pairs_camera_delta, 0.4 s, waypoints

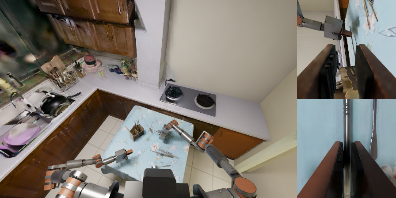R 141 399 1366, -17 51 84, 37 -76 53, 7. L -164 492 1143, 87 -19 46, -18 75 64, 17. Camera 1318, 0 -69 -72

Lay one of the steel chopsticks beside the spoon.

R: position x=-2 y=+17 z=+28 rotation rx=-0.4 ry=+0.1 rz=+0.1 grip=-7 | L: position x=+2 y=+0 z=-1 rotation rx=-0.3 ry=+0.2 rz=-0.1 grip=-1
